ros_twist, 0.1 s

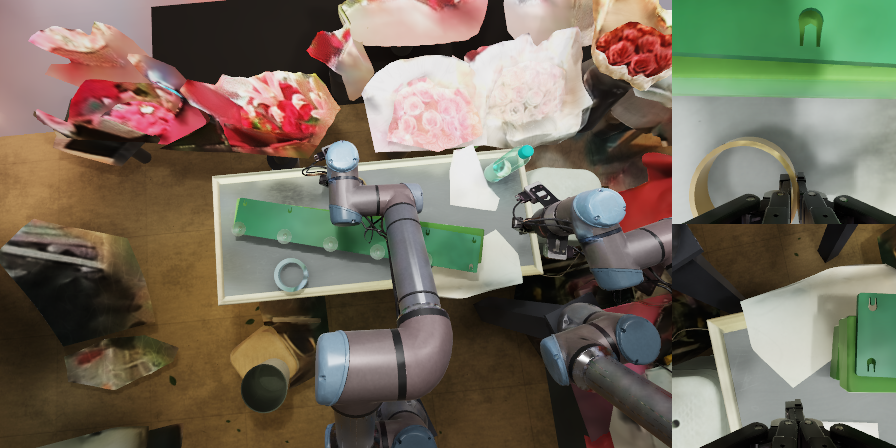R 352 -213 166, 0 0 -100, 54 84 0, 0. L 695 164 20, 0 0 -100, 54 84 0, 7. Camera 444 295 1176, 13 -6 -99, -43 -90 0

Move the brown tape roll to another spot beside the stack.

right_twist: {linear: {x: 0.000, y: 0.000, z: 0.000}, angular: {x: 0.00, y: 0.00, z: 0.00}}
right_gripper: {position: 0.000}
left_twist: {linear: {x: 0.001, y: 0.000, z: 0.022}, angular: {x: 0.00, y: 0.00, z: 0.00}}
left_gripper: {position: 0.000}
